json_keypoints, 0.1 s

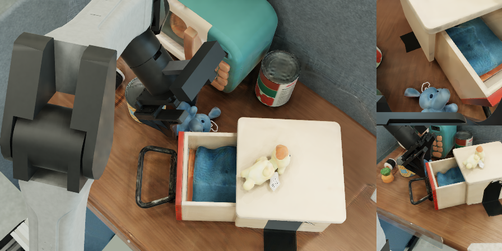R 348 112 15, 6 -66 -75, -98 -18 8, 53. Camera 97 -135 770, 31 28 -91, 67 -74 0
{"arm": {"points": [340.8, 191.3, 105.0, 383.5, 118.2, 12.4, 311.9, 105.4, 18.3]}}

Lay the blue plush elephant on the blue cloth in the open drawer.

{"arm": {"points": [340.6, 188.8, 108.6, 380.0, 115.9, 15.8, 315.5, 103.9, 21.2]}}
